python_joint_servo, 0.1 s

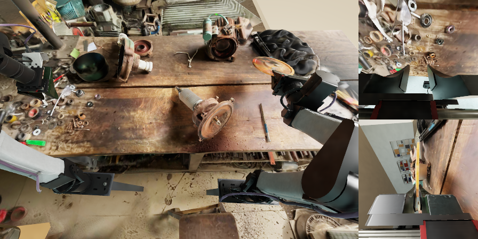R joints -25 84 37 31 -15 88, 416 -416 172, 95 -15 -28, -27 8 -96, 6. L joints 29 100 87 -62 4 23, 308 482 134, 26 7 -96, 10 -99 -4, 51. Camera -18 -68 613, 44 4 -89, 5 -100 -2
right.servo_j([-0.437, 1.469, 0.646, 0.534, -0.265, 1.530])
right.gripper.move(0.006)
left.servo_j([0.504, 1.751, 1.525, -1.077, 0.071, 0.401])
left.gripper.move(0.051)

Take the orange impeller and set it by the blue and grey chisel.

right.servo_j([-0.458, 1.640, 0.570, 0.755, -0.202, 1.518])
right.gripper.move(0.000)
left.servo_j([0.546, 1.995, 1.626, -1.186, 0.007, 0.602])
left.gripper.move(0.052)
